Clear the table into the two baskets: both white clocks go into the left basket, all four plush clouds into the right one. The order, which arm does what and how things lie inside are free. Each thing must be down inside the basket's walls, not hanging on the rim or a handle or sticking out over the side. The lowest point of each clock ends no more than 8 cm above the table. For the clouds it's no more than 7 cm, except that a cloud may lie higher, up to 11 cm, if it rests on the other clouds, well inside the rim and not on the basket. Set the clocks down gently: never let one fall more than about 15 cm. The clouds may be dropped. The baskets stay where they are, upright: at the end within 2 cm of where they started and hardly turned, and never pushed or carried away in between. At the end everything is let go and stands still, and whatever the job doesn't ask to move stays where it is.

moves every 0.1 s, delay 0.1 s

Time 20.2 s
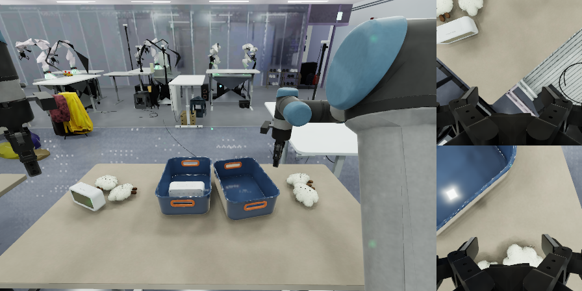C526 R569612438500600499543501590085 L388564353498600499572501431085

R545499498501506500500
R525499499501503500500
R513498500
R506498500
R503498500
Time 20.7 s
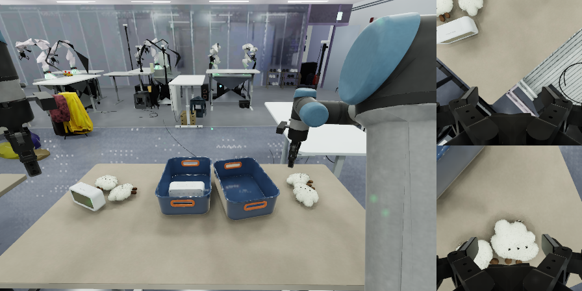C526 R579613438500600500547500588085 L388564353498600499572501431085

R502498500
hold
hold
hold
hold
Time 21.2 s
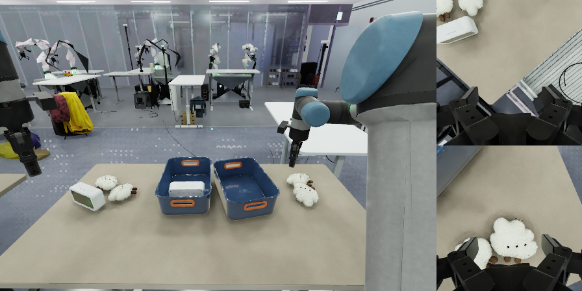C526 R580612438500600500547500588085 L388564353498600499572501431085

hold
R499506500
R499511500
R499516500
R500521500
R500524500
R500526500
R500527499
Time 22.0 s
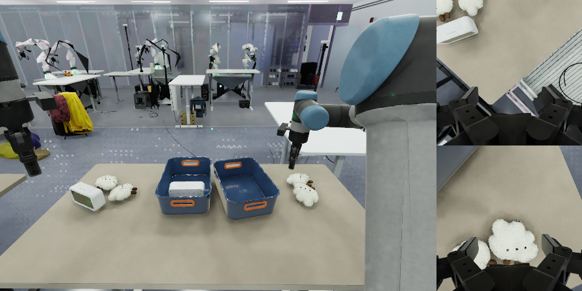C526 R580616438500600501547499588085 L388564353498600499572501431085

R500527499
R500527499
R500527499
R500527499
R500527499
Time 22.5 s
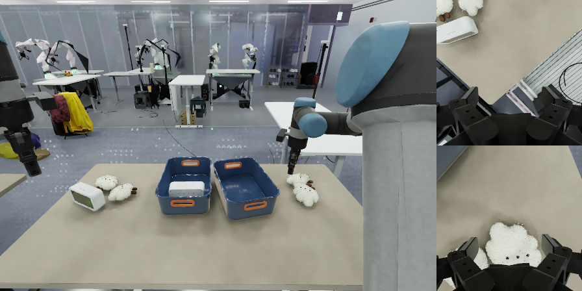C526 R580623438500600501547499588085 L388564353498600499572501431085

R500527499
R500527499
R500528499
R500528499
R500526499
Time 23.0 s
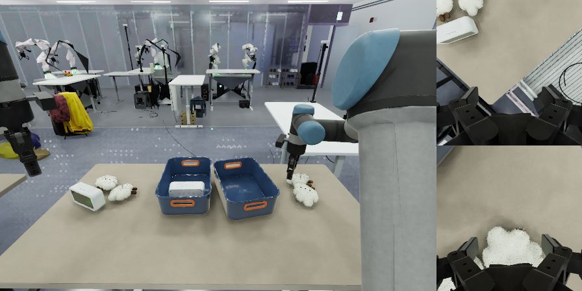C526 R580629438500600501547499588085 L388564353498600499572501431085

R500524499
R500518499499501500460
R500513499499501500460
R500509499499501500460
R500507498
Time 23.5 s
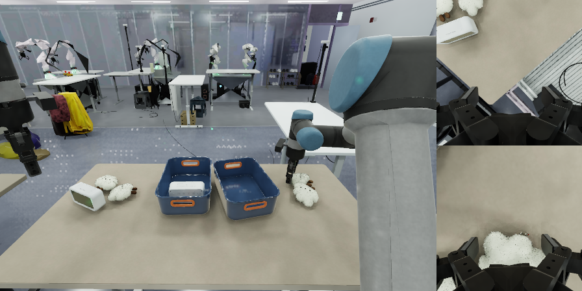C526 R580634438500600501548499588069 L388564353498600499572501431085

R500505498499500500463
R500504498499500500475
R500495499499500500475
R500485499499500500475
R500466499
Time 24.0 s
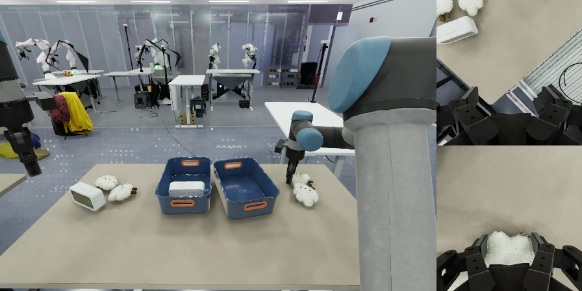C526 R580634438500600500548500588057 L388564353498600499572501431085

R500447500
R494433501
R488425501
R477430501
R468437500
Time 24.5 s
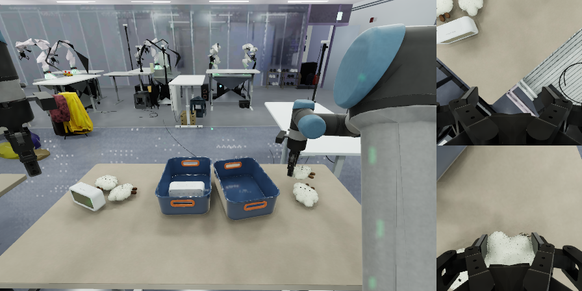C526 R579619437500600499548501588057 L388564353498600499572501431085

R472454501
R479468501
R487479501
R492485502
R496489502
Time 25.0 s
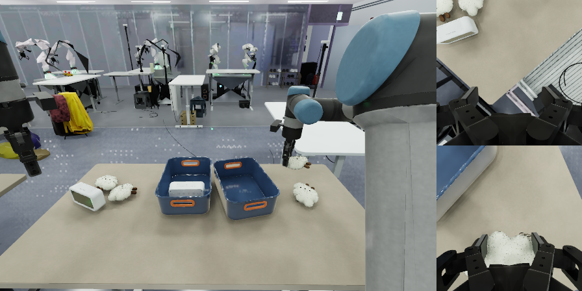C526 R572610437500600499548501588057 L388564353498600499572501431085

R497491502
R499494501
R500497501
hold
hold
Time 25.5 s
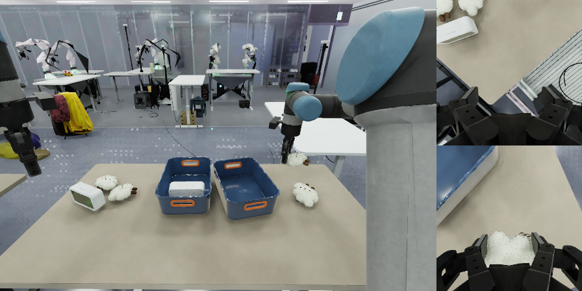C526 R571607437500600500548500588057 L388564353498600499572501431085

R501502500
R501502500
R501502500
R501502500
R501502500
R501502500
R501502499
R501502499
R501502499
R500502499
R500502499
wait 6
R484499502
R445498506
R393496506
R400495506
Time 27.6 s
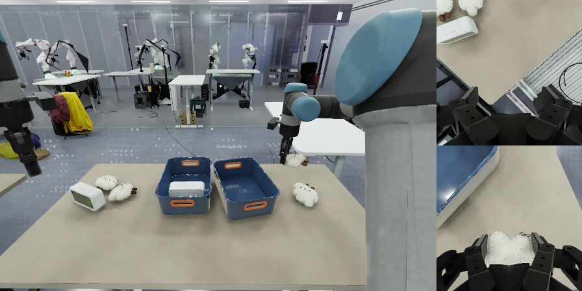C526 R565608438500600499548501588057 L388564353498600499572501431085

R366494499500499500490
R396495497
R382495491
R395495488
R420496490
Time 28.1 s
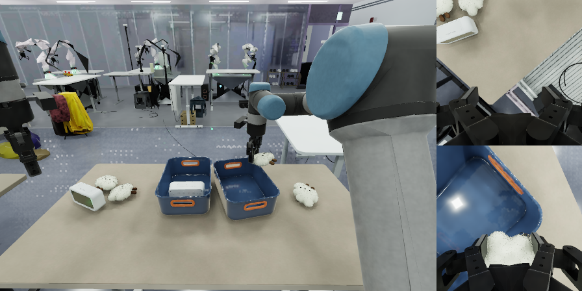C526 R530607438500600499547501588057 L388564353498600499572501431085

R446496492
R469497495
R484497498
R492497499
R495497500
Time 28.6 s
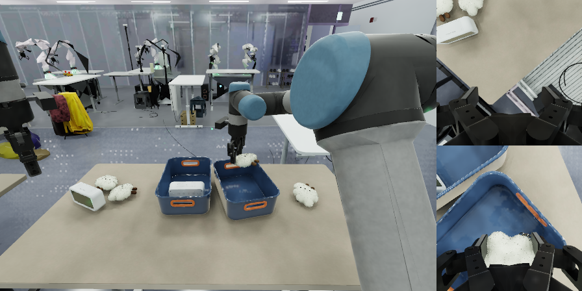C526 R518607436500600499547501588057 L388564353498600499572501431085

R497498500
R498498501
hold
hold
hold
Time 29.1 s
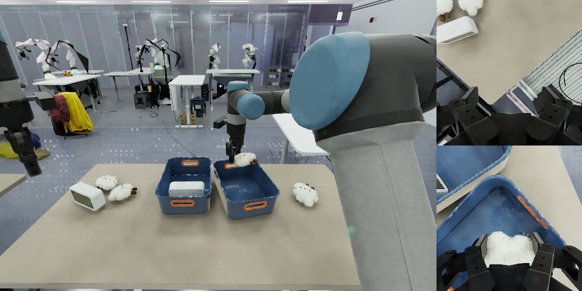C526 R517606436500600500547500588057 L388564353498600499572501431085

hold
hold
R501499500500499500528
R501498500500499500528
R501498500500499500528
R501498500500500500528
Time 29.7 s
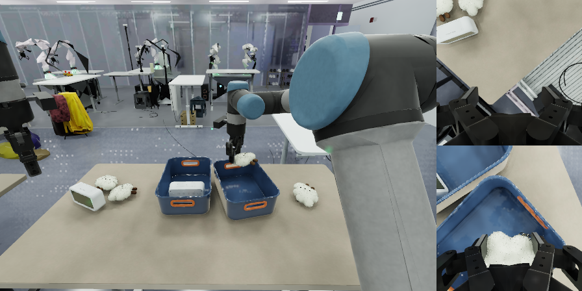C526 R517606436500600499547501588066 L388564353498600499572501431085

R501498500500500500519
R501498500
R501498500
R501498500
R501498500
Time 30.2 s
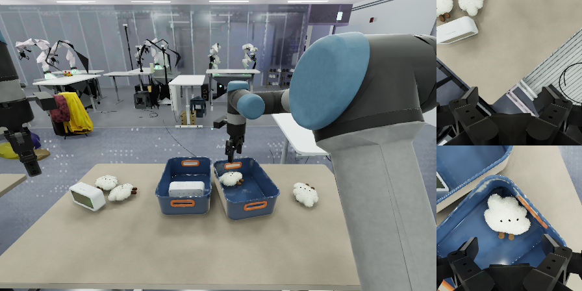C526 R517606436500600499547501588085 L388564353498600499572501431085

R500498500
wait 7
R510502500500501500500
R536505499500504500500
R573510496500509500500
R611515488500514500500
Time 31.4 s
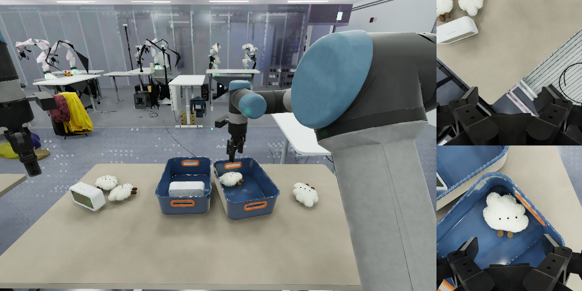C526 R521606436500600500548500588085 L388564353498600499572501431085

R640520477500518500500
R616518478500515500500
R622520466500516500500
R617521458500516500500
R611521452500515500500
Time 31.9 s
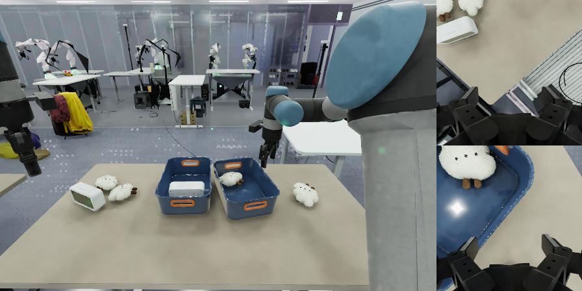C526 R558611429500600500562500578085 L388564353498600499572501431085

R591518456500513500500
R562513467500509500500
R537509479500505500500
R519506488
R509504494
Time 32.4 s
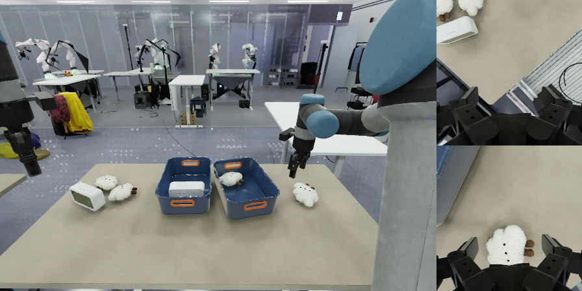C526 R579615419500600500570500571085 L388564353498600499572501431085

R504503497
R502502498
R501502499
hold
hold
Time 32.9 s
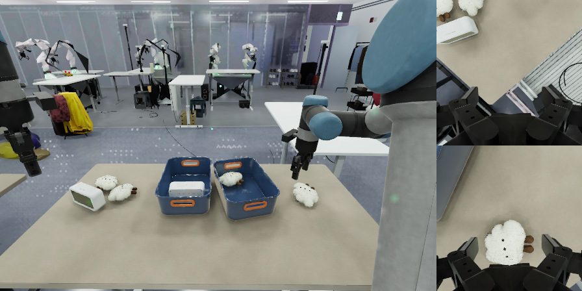C526 R581615418500600500570500571085 L388564353498600499572501431085

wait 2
R500505500500502500500
R501510500500503500500
R502515500500504500500
R503520500500505500500
R503522500499506500500
R503523500499506500500
R503524500499506500500
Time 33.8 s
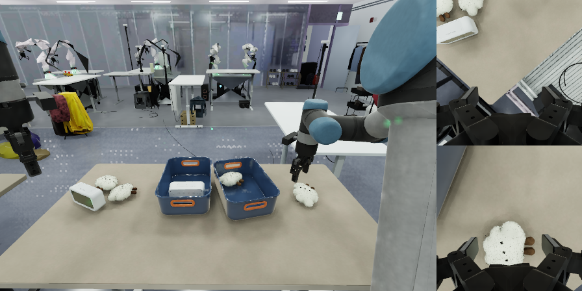C526 R581619418500600500573500568085 L388564353498600499572501431085

R503524500499506500500
R503525500499504500500
R502525500
R501525500
R501525499
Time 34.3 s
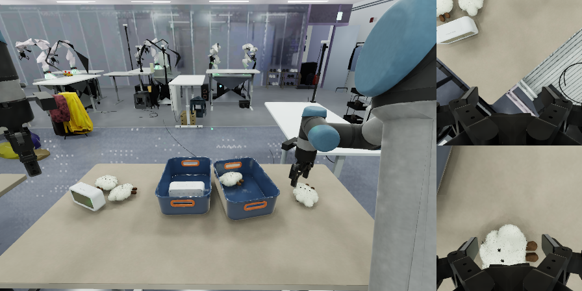C526 R582626419500600500576500565085 L388564353498600499572501431085

R501525499
R501525499
R500523499
R500521499
R500516499500500500460
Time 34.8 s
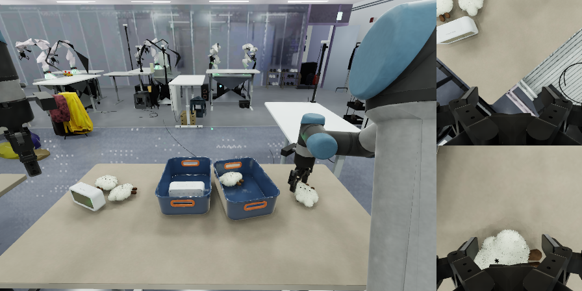C526 R582632419500600500576500565085 L388564353498600499572501431085

R500511499500500500460
R500507499500500500460
R500504499500500500460
R500503499499500500461
R500502499499501500474
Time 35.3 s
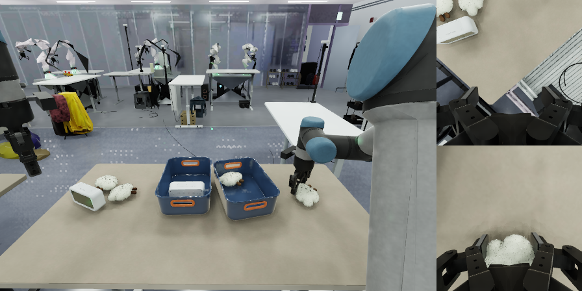C526 R582634419500600500576500565055 L388564353498600499572501431085

R500493500499501500476
R500483500500500500476
R500464501500500500476
R501446501
R494433501
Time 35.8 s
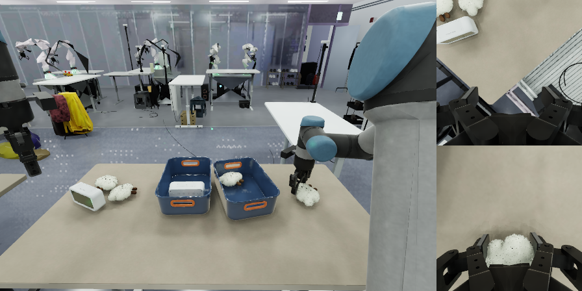C526 R582631418500600499577501564054 L388564353498600499572501431085

R488426501
R477431499
R468438498
R472454498
R479468499
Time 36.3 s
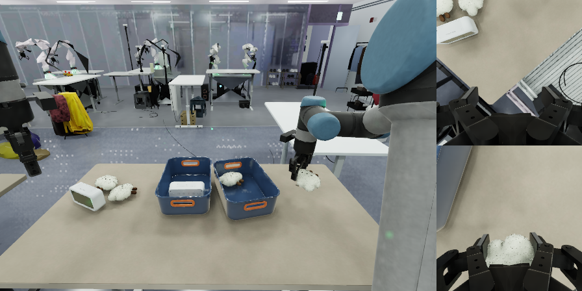C526 R577613417500600499577501564054 L388564353498600499572501431085

R487479500
R492486501
R496491502
R499495502
R501499501
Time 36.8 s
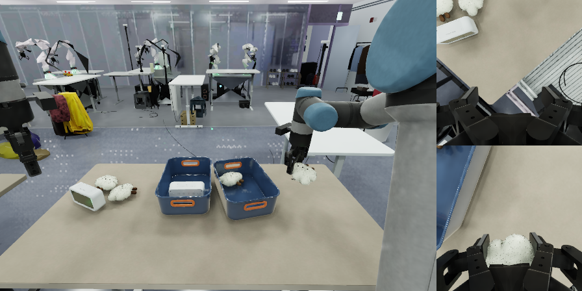C526 R573607417500600500577500564054 L388564353498600499572501431085

R502501501
R502503500
R502503500
R502503500
R502503499
R502503499
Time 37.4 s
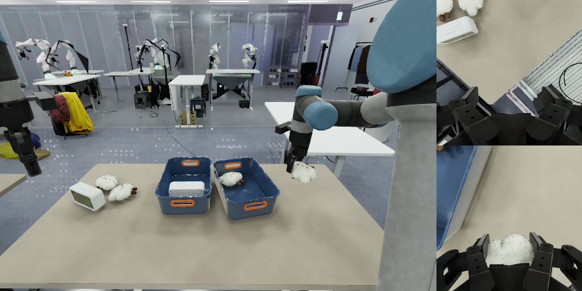C526 R573607418500600501576500564054 L388564353498600499572501431085

R501503499
R500503499
R500503499
R500502499
hold
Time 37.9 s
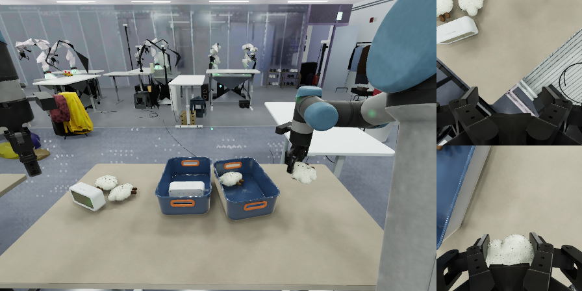C526 R573608417500600500577500564054 L388564353498600499572501431085

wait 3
R486499500500498500490
R452498499500491500490
R408496495500483500490
R369494488500475500490
R386494488500478500490
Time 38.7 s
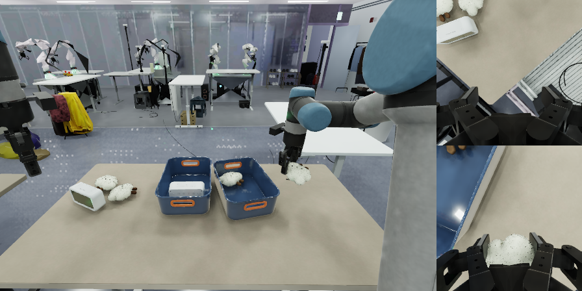C526 R560608417500600500571501571054 L388564353498600499572501431085

R381494481500477500490
R402495481500481500490
R428496485501486500490
R453496490501491500490
R473497495501495500490
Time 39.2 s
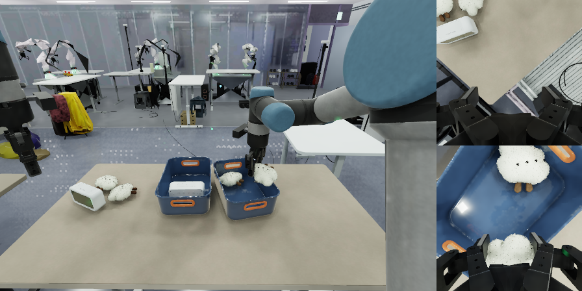C526 R530607412500600499555501583054 L388564353498600499572501431085

R486497498
R493497500
R496497501
R497497501
R499498501
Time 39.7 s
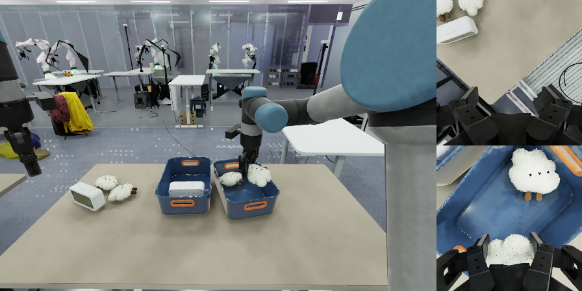C526 R527606411500600500553500585054 L388564353498600499572501431085

hold
hold
hold
hold
R501499500500500500531
R501497500500500500531
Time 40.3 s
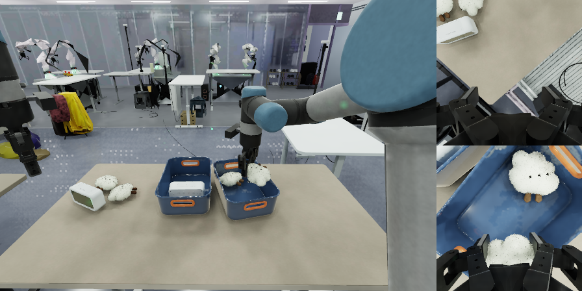C526 R527606412500600500553500585054 L388564353498600499572501431085

R501496500500500500531
R501494500500500500531
R507489494500500500522
R514483488500500500507
R526473477
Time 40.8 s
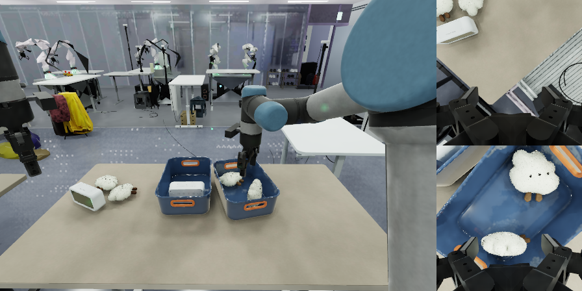C526 R527605411500600500553500585084 L388564353498600499572501431085

R537465466
R546459458
R551455452
R553454449
R554453448
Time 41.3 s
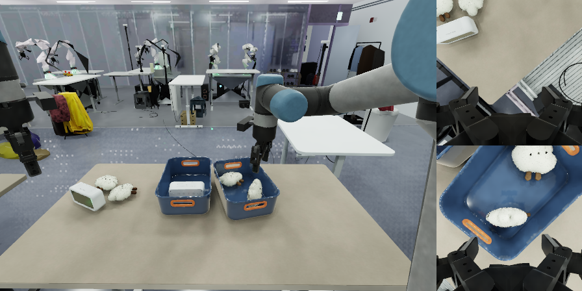C526 R539593400500600500553500585085 L388564353498600499572501431085

R554453447
R555453447
R555453447
R555453447
R555454447
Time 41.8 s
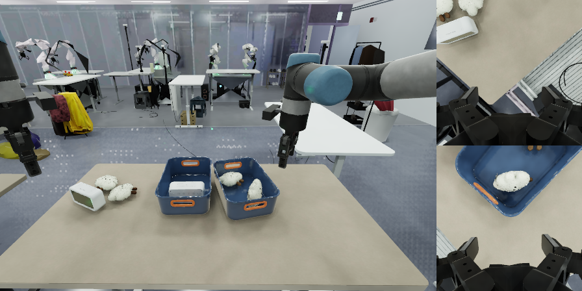C526 R556579385500600500553500585085 L388564353498600499572501431085

R554454447
R547460453
R541465459
R528477471
R518486481
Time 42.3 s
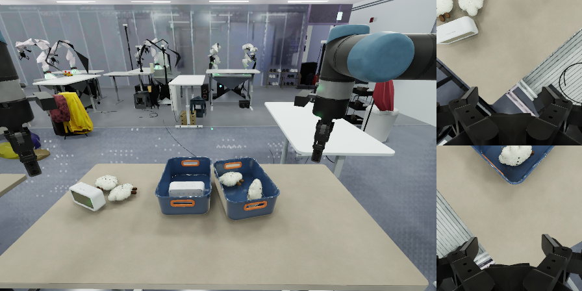C526 R570566371500600500553500585085 L388564353498600499572501431085

R510493489
R505497494
R502499496
R501501497
hold
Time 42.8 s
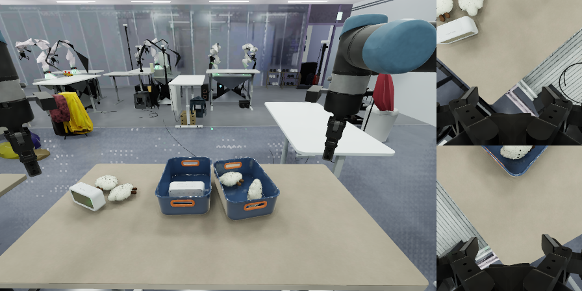C526 R572564369500600500553500585085 L388564353498600499572501431085

hold
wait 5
L500501501
L500502505500503500500
L501505511500506500500
L501509518500510500500
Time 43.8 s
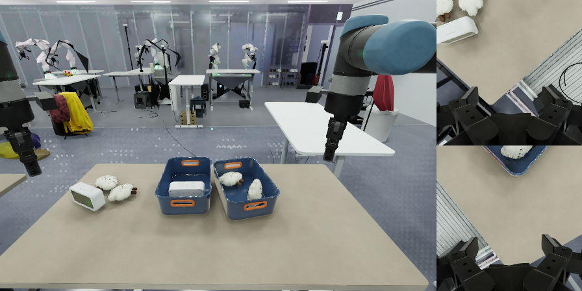C526 R572564368500600500553500585085 L388565353498600499571501430085

L501512525500514500500
L500516533500518499500
L500520539500522499500
L498525545500525499500
L497529550500528499500
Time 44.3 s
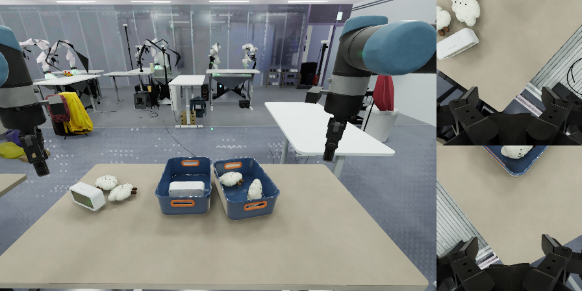C526 R572564368500600500553500585085 L388570362498600499558500419085

L494534553500531499500
L492538556500533499500
L489542557500534499500
L487546557500535499500
L484549556501535499500
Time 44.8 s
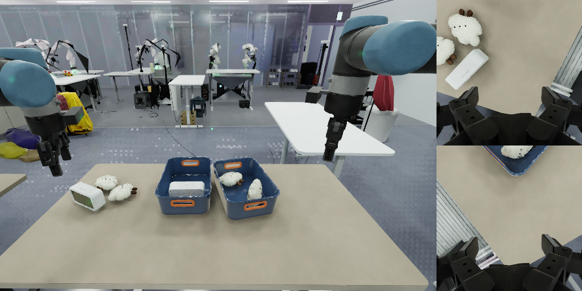C526 R572564368500600500553500585085 L386581378499600499528499404085

L482551554501535499500
L480553551501534499500
L478553547501533499500
L478553543500532499500
L477551539500530499500
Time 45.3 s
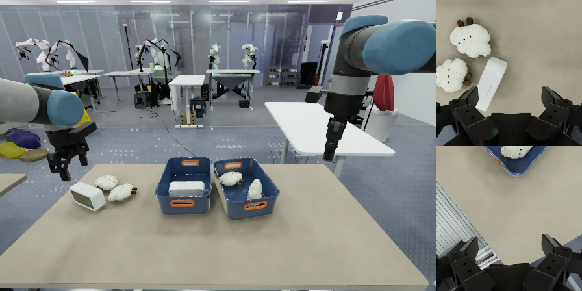C526 R572564369500600500553500585085 L380597393499600499493499400085

L478548534500527499500
L480543529501524500500
L482537524501521500500
L485530519501517500500
L489522514500512500500
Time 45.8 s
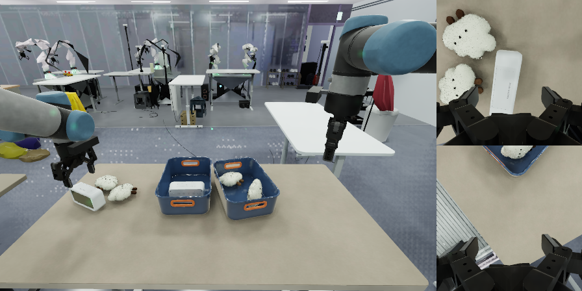C526 R572564368500600500553500585085 L374610402500600500467500406085

L493514510500507500500
L496508506500504500500
L498504504
L499501503
L499500503
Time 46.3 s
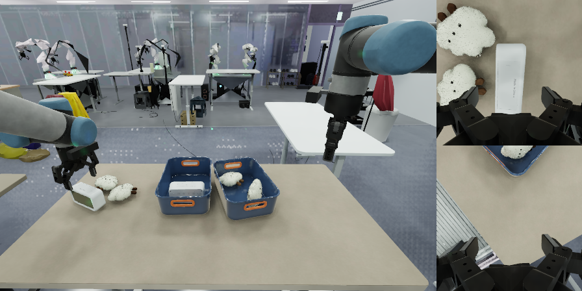C526 R572564368500600500553500585085 L373614404500600499461499408085

L499500502
L499499502
hold
hold
hold
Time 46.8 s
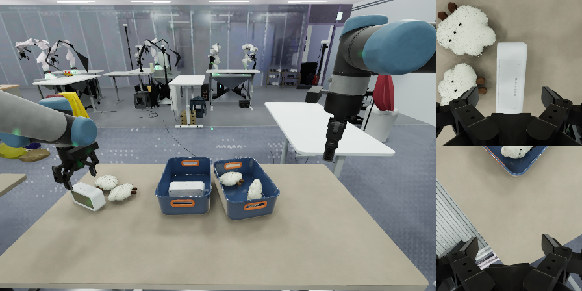C526 R572564368500600500553500585085 L372613405500600500461500408085

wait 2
L501506499500501500500
L501512498500503500500
L501517498500504500500
L501521497500504500500
L501523497500503500500
L502525497
L502525497
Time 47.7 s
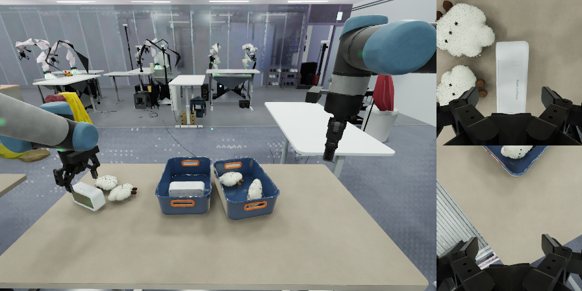C526 R572564368500600500553500585085 L373618405500600501458500409085

L501525497
L501524497
L501522497
L501516497499501500460
L501511497499501500460
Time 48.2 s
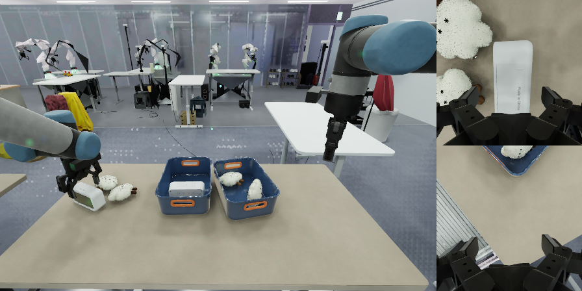C526 R572564368500600500553500585085 L373624405500600501458501409085

L501507497499501500460
L501504497
L501503497499500500460
L501502497499500500465
L501501498500500500480
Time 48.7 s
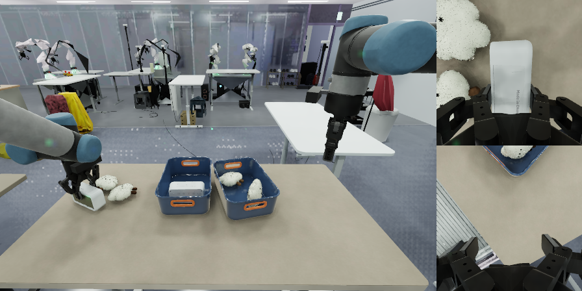C526 R572564368500600500553500585085 L373626404500600500457500410045

L500500499500500500481
L500491499500500500482
L500483499500500500482
L500464499500500500482
L500446501
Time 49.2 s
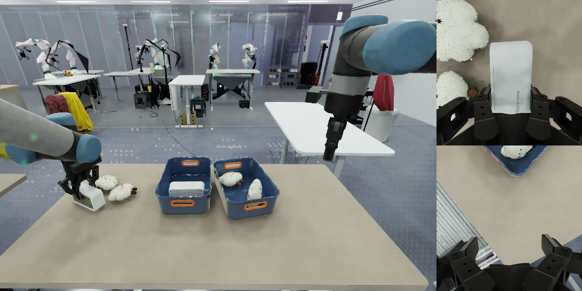C526 R572564368500600500553500585085 L373624403500600499457499410043

L500436502
L500432503
L500446503
L500462502
L500476502
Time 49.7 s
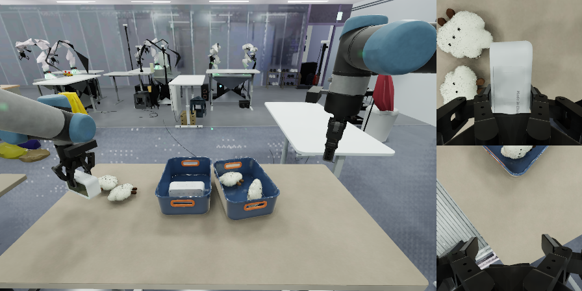C526 R572564368500600500553500585085 L373609403500600499457499410043

L500485502
L500490503
L500492503
L500493503
L500495502
